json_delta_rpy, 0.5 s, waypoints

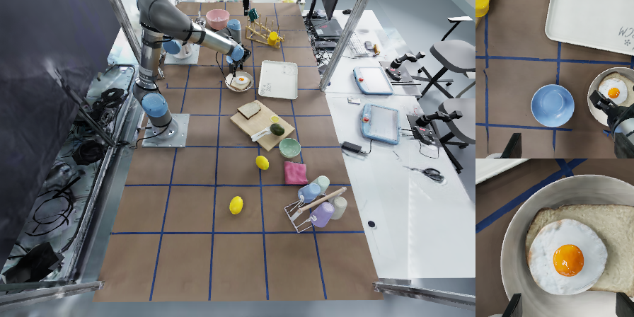R 431 79 62, 8 -6 -99, -54 -84 0, 88. L 472 224 378, 2 4 -100, 6 -100 -4, 88. Camera 423 -1126 1010, 1 49 -87, 100 0 1

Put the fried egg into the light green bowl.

{"right": {"position": {"x": 2.5, "y": -3.5, "z": -50.4}, "rotation": {"roll": -0.1, "pitch": 0.0, "yaw": -0.1}}}
